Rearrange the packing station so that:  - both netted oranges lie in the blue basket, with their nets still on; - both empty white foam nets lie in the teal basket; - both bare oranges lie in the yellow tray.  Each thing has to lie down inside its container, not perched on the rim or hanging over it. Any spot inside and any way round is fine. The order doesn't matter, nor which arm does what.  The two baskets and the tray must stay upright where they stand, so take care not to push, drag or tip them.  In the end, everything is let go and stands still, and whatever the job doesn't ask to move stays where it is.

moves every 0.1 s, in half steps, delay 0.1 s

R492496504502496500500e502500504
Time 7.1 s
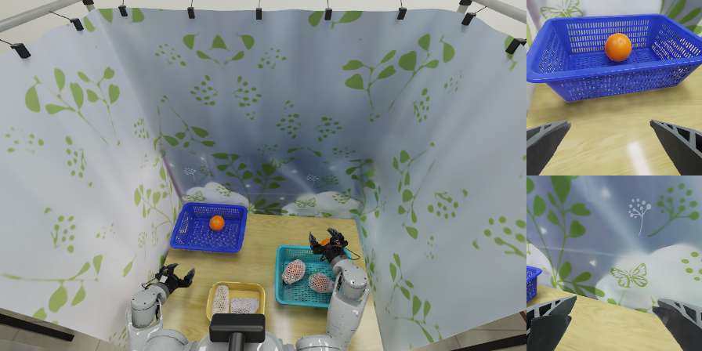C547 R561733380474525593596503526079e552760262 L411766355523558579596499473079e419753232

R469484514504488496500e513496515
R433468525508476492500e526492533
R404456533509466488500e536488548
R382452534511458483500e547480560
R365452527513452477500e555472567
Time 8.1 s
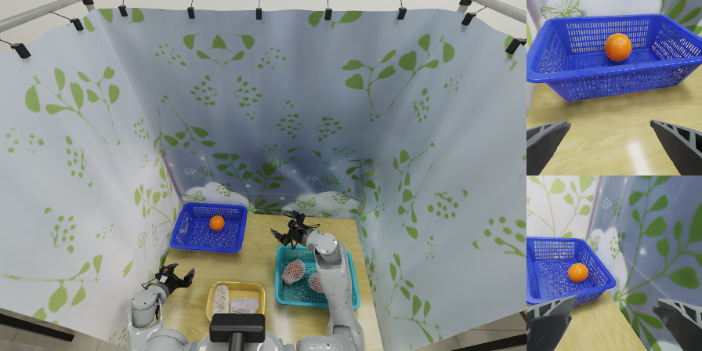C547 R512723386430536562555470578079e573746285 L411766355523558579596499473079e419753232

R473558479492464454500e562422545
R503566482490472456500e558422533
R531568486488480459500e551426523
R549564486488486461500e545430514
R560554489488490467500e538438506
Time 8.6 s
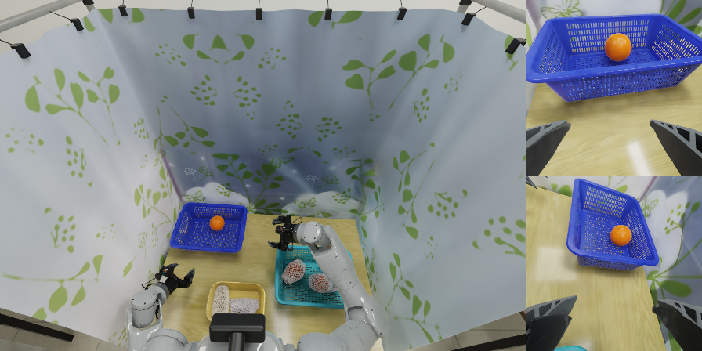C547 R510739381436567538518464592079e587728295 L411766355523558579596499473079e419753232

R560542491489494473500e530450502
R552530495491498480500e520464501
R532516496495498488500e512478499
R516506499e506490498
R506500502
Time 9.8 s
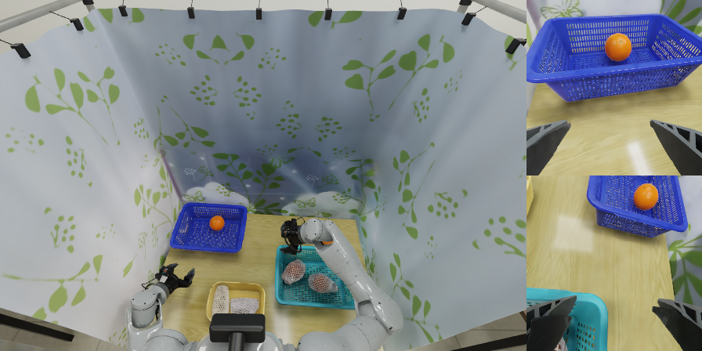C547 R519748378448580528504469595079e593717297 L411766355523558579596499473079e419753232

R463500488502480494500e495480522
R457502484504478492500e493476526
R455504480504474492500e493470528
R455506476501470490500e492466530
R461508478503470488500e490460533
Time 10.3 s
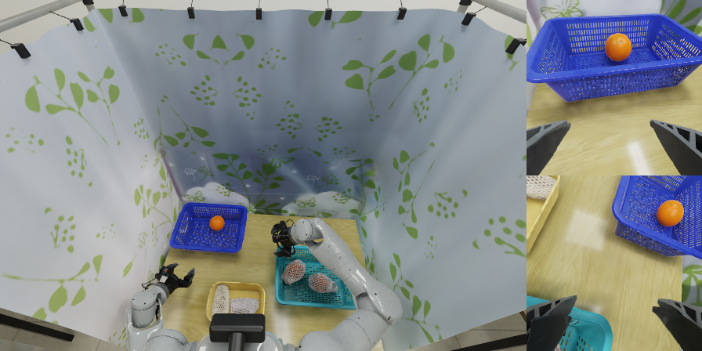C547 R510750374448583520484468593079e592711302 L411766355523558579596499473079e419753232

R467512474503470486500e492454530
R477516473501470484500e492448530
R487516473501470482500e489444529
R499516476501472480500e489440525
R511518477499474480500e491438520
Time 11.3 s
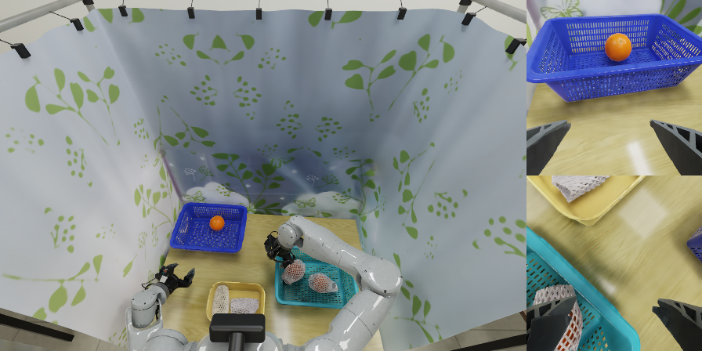C547 R515760361476597497434486574079e588682311 L411766355523558579596499473079e419753232

R564504495497492482500e496442492
R564500497497496484500e495446488
R562496497497498484500e495450486
R560494499499498486500e497456486
R552494497500500490500e499464486
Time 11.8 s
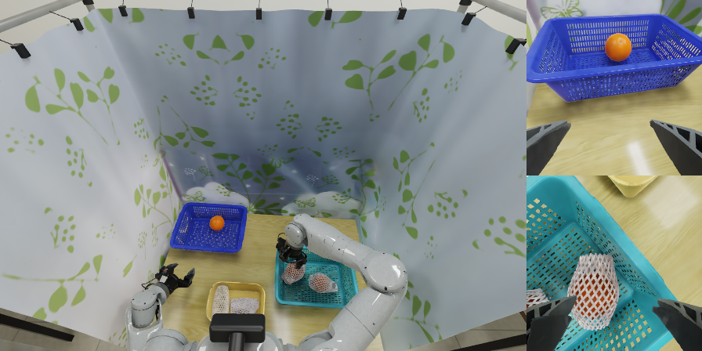C547 R531761359490599492429498570079e587670309 L411766355523558579596499473079e419753232

R540492496500500492500e499472488
R528494497500500494500e498480492
R516496499e498488496
R504498500e498494500
hold
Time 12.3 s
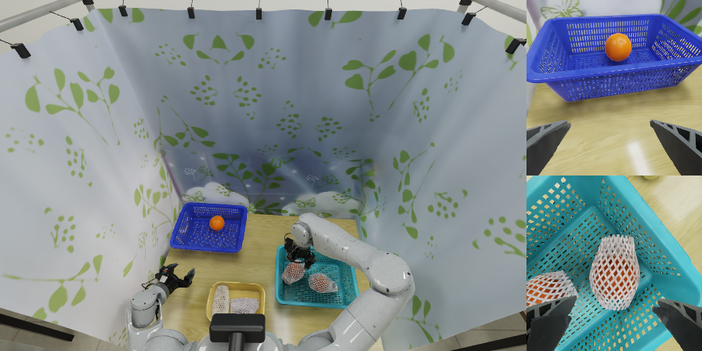C547 R538760358495600492430502571079e587665307 L411766355523558579596499473079e419753232

hold
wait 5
R500530498
R500558496
R503550490
R501544490
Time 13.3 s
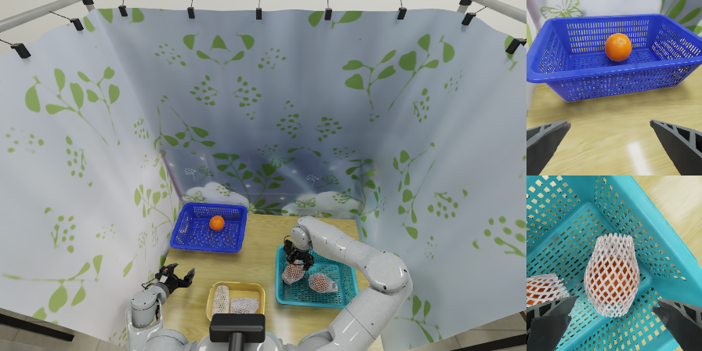C547 R537766358494600493429501571079e586667308 L411766355523558579596499473079e419753232

R500544496
R502542492
R504534496
R502530498
R502526496
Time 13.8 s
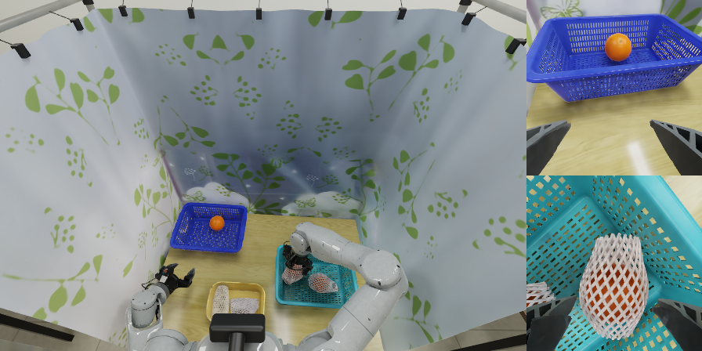C547 R537775357494600492429501571079e585670311 L411766355523558579596499473079e419753232

R502522496
R502518498
R502514500
R502514500
R502516500
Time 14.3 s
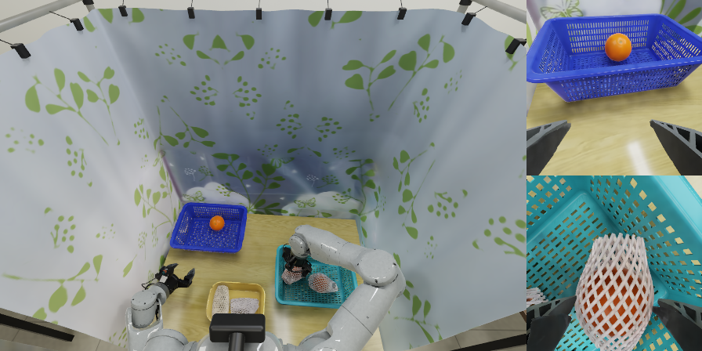C547 R536779357494600492429501571079e584672312 L411766355523558579596499473079e419753232

R504516498
R504512500498500498460
R502506500498500500460
R502504500500500500460
R502502500500500500460
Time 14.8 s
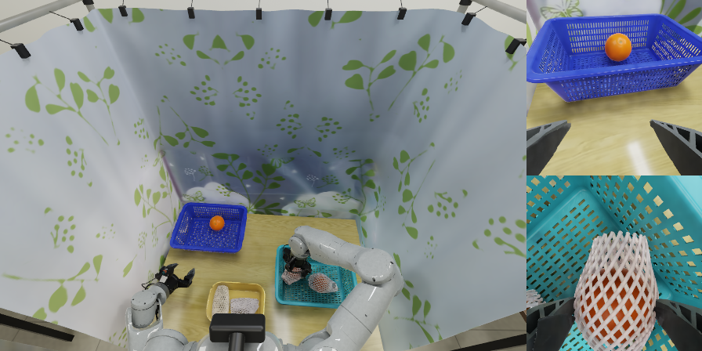C547 R537781356494599491429502570073e584673313 L411766355523558579596499473079e419753232

R500502500500500500460
R502502500500502500460
hold
R506484500
R510466500
R514430503
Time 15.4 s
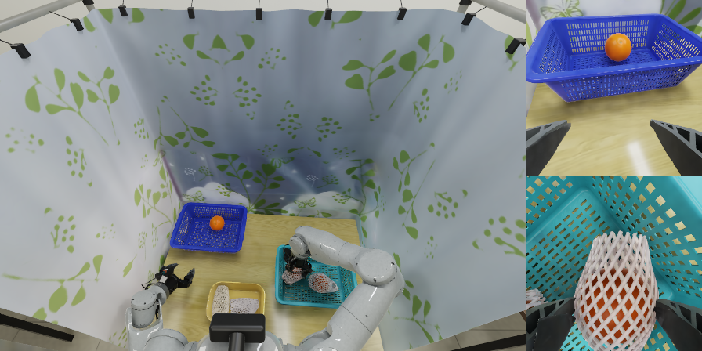C547 R538780356495599491430503571073e584672312 L411766355523558579596499473079e419753232

R514404505
R495388518506498502490
R477384525508496504490
R448398535512492507490
R426416540515490511490
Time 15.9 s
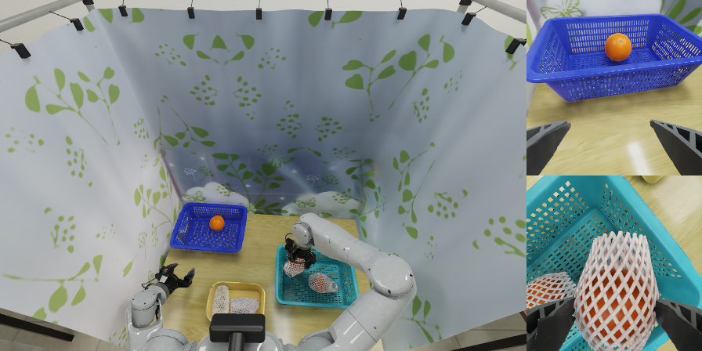C547 R535754359492600494428499570073e586664306 L411766355523558579596499473079e419753232

R422448534512490509490
R427474532512490507490
R431486525510492507490
R455492516506496504490
R453496516506494504490
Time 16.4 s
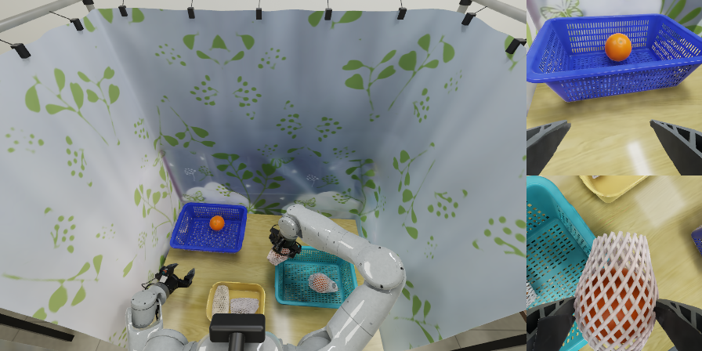C547 R519747366486599502424488564073e580660310 L411766355523558579596499473079e419753232

R439498523508494506490
R429498526510492505490
R453498516506494504490
R453500516506494504490
R439498523510494505490
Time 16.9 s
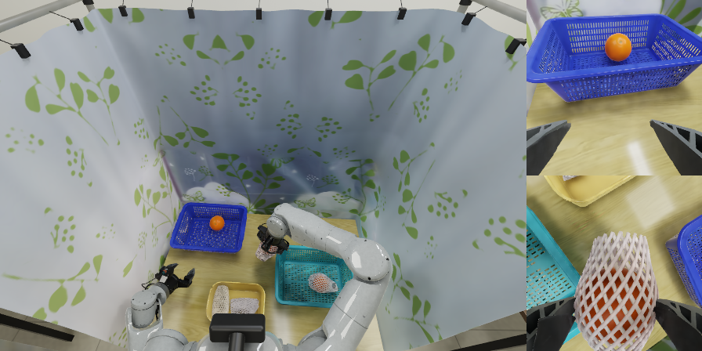C547 R506747371481598507421480559073e573660315 L411766355523558579596499473079e419753232

R427498524512492507490
R453498516506494504490
R453500516506496504490
R439498523510494505490
R429500524510492505490
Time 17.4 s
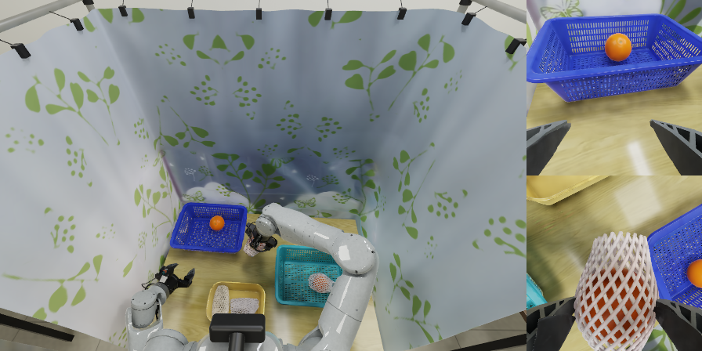C547 R491747376476596514420472553073e566661320 L411766355523558579596499473079e419753232

R453498516506496504490
R451498516508496504490
R439498523510494505490
R427500524510492505490
R451500516508494504490
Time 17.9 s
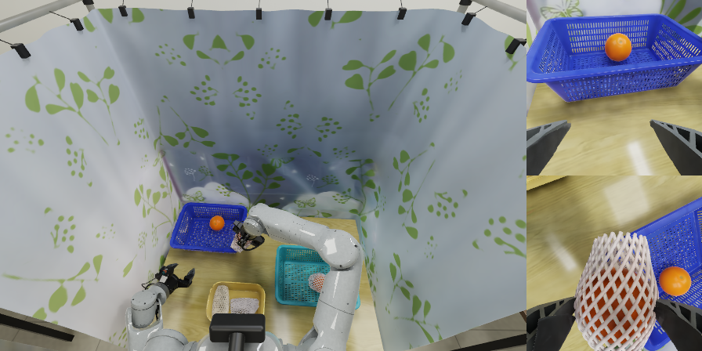C547 R476748381471593520419464546073e557663325 L411766355523558579596499473079e419753232

R451498516508494504490
R439498523510494503490
R427498524512494505490
R451498514508496504490
R453498516508496504490
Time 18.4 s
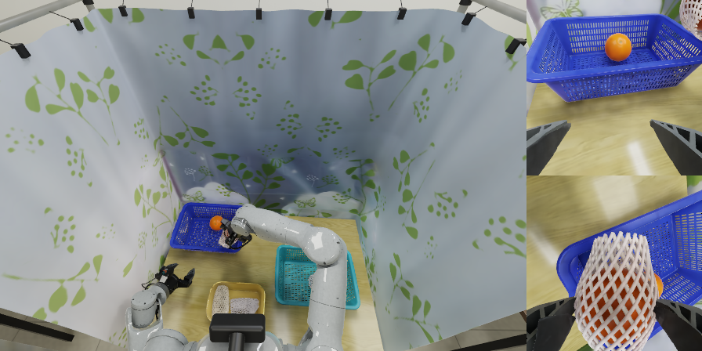C547 R462748386466590526418458539072e546665328 L411766355523558579596499473079e419753232

R439496525510494505490
R425498524510492505490
R449498515508494504490
R451498514508496504490
R439498523510496503490
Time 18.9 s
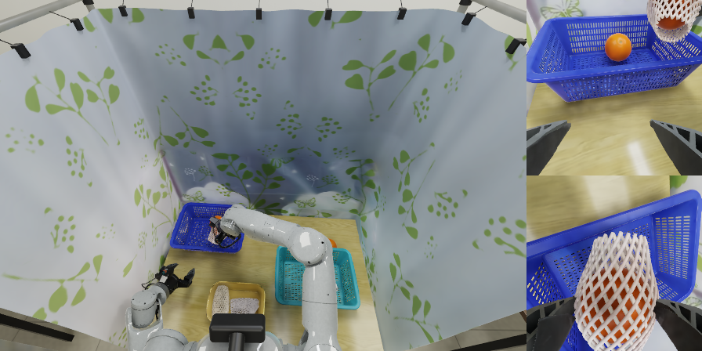C547 R449748391462587532418452532072e537668330 L411766355523558579596499473079e419753232

R427498524512494503490
R449498513508494504490
R451504514508494504490
R441510523510494503490
R429514522512494503490
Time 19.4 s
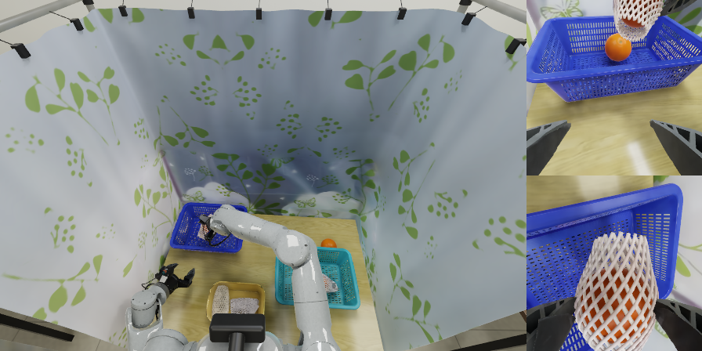C547 R435749397457582537418447523072e526673331 L411766355523558579596499473079e419753232

R453510512508496504490
R464526510
R465546516504500502490
R461554512504498502490
R474564503
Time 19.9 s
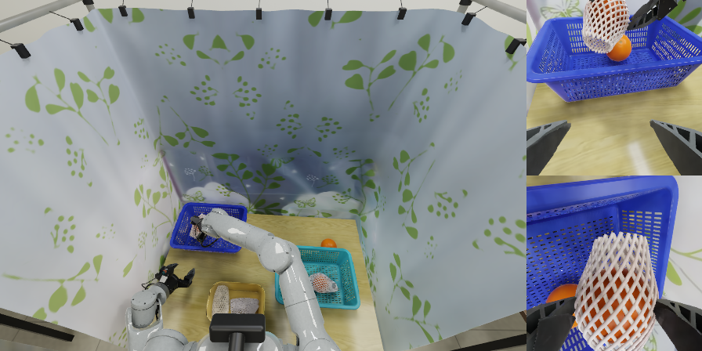C547 R423756401454579541419444518072e514682329 L411766355523558579596499473079e419753232

R488566505
R496564500
R496550498
R496538498
R496532498
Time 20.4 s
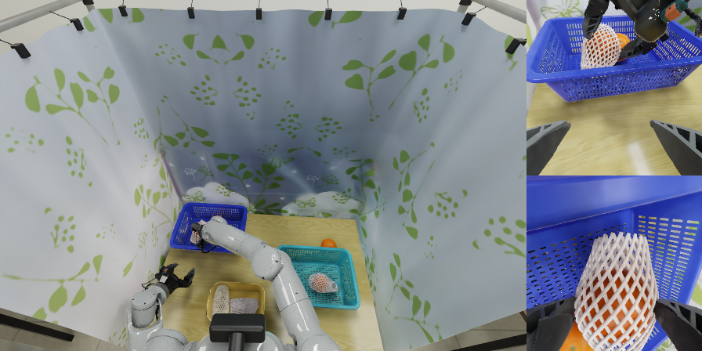C547 R421772402454579541419444517072e508694327 L411766355523558579596499473079e419753232

R496526498e496532494
R498520500e498528496
R498518498
R502512502
R498510500
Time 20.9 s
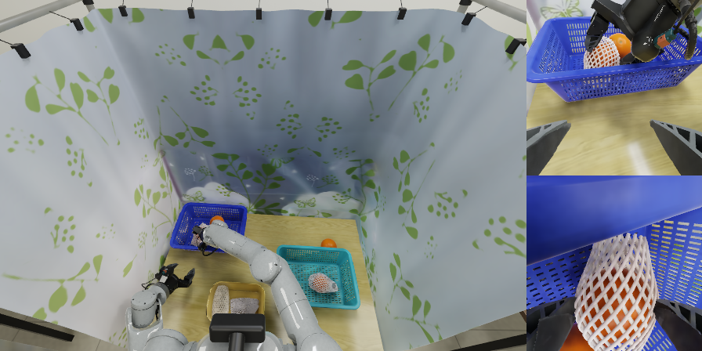C547 R421778402454579541419444518072e506700326 L411766355523558579596499473079e419753232

R496510500
R496510500
R496508500
R496502500502500500514
R498498500502500500508
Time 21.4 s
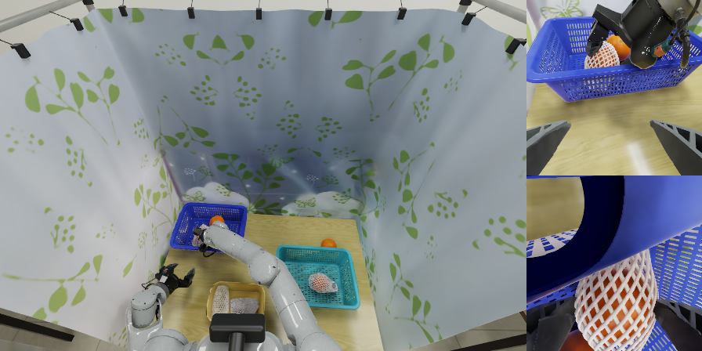C547 R420780402454579541419444518072e505702325 L411766355523558579596499473079e419753232

R498498498500500500506
Re502508500
Re502508500
hold
hold
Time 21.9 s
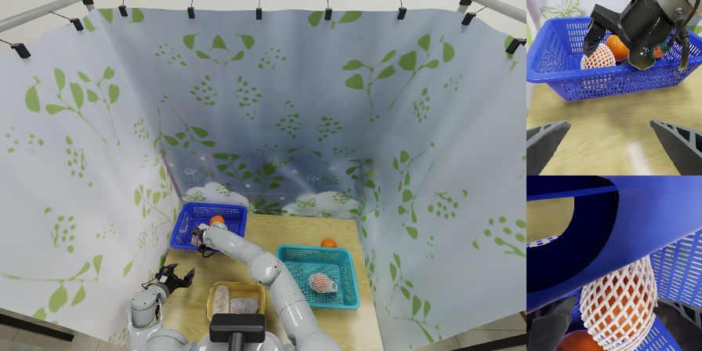C547 R420780401454579541419443517078e506702325 L411766355523558579596499473079e419753232

hold
hold
hold
hold
hold
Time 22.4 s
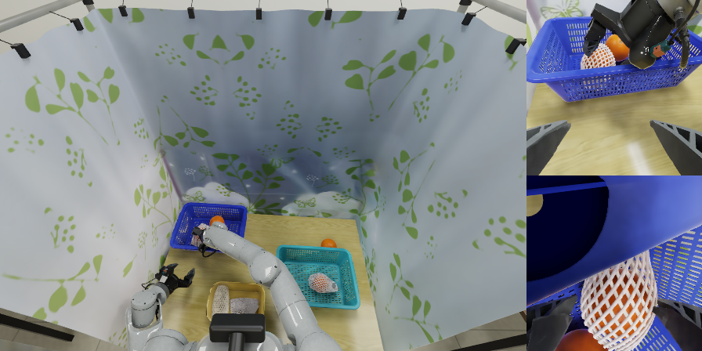C547 R420780401454579541419443517078e506702326 L411766355523558579596499473079e419753232

hold
R506492498500498498500
R512484495
R526456491506488492500
R535434482507480486500
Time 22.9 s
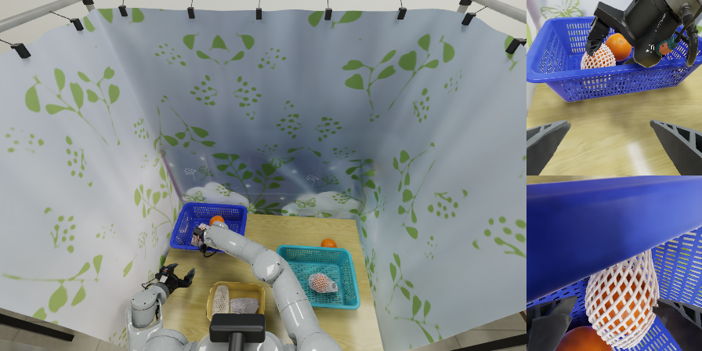C547 R422778400455580540418445515078e510699327 L411766355523558579596499473079e419753232

R551412477509474482500
R557406469511470479500
R562414459511470479500
R562428449509470480500
R555456445509470480500
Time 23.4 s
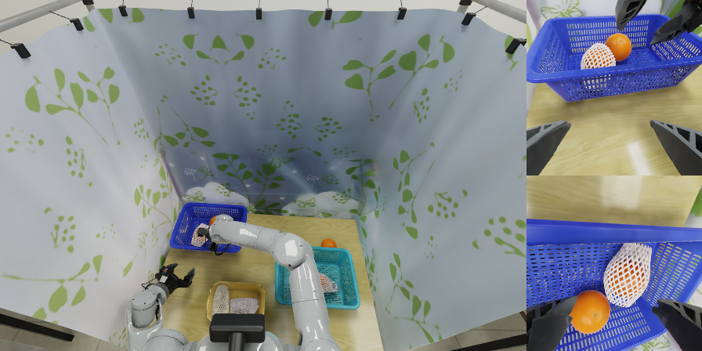C547 R437758389460585534408462488078e527677331 L411766355523558579596499473079e419753232

R547476446509470482500
R530492458503480486500
R528498461503478486500
R533504448505470484500e528478493
R539506440505468482500e530476493
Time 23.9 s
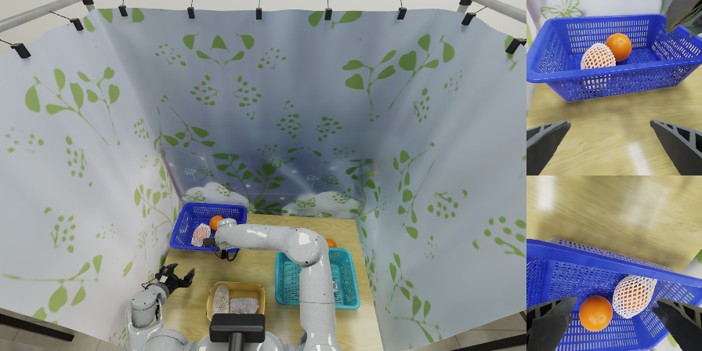C547 R446756378465589530409476467078e535667330 L411766355523558579596499473079e419753232

R539506440505468482500
R539506440505466482500
R539506440503466482500
R539506440503466484500
R539506440503466484500
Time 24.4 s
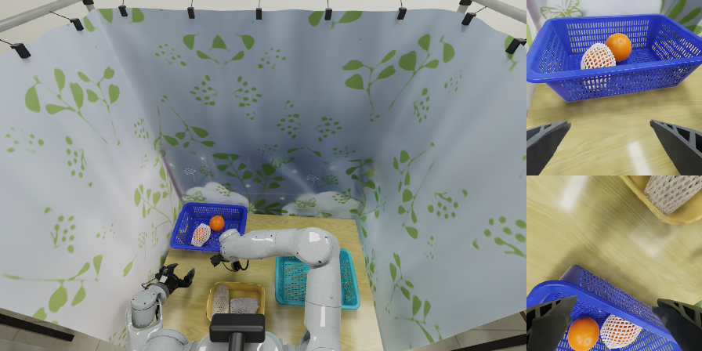C547 R456759363472593524421492440078e541661327 L411766355523558579596499473079e419753232

R539508438501466484500
R537508438501466484500
R539508440501466484500
R539506440499464486500
R541506440499464486500
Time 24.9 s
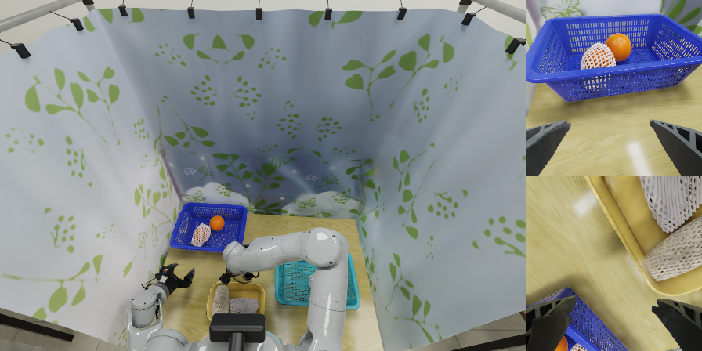C547 R466761347479596518444503417078e546656324 L411766355523558579596499473079e419753232

R541508438499466486500
R539508436497464488500
R539508438497464488500
R539508440497466488500
R539508438495464488500e497472484
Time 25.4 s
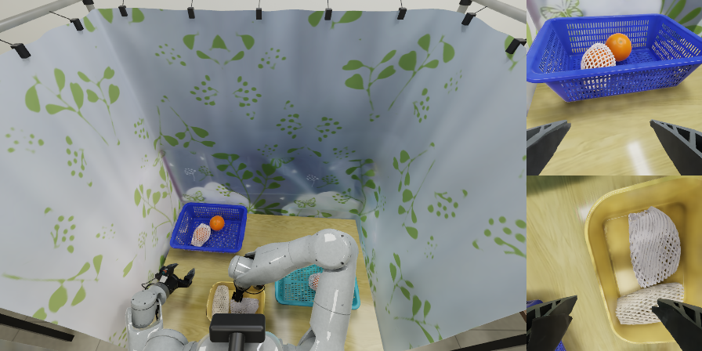C547 R476763332486598511475507404078e551654322 L411766355523558579596499473079e419753232

R539508438495464488500e493466480
R541508446497464488500
R524506465498478492500
R517514475498480494500e476480491
R519524473496472492500e464478492
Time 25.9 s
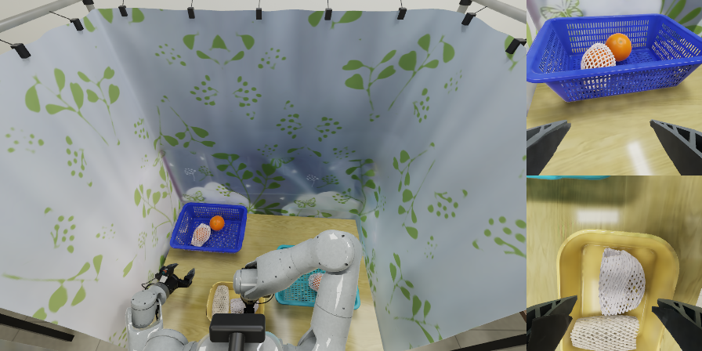C547 R484765319492600505503505400078e551650320 L411766355523558579596499473079e419753232

R519518479498480492500
R508520494500492496500
R500524498500494498500
R500526498e468500504
R500522498498496500500e470496501
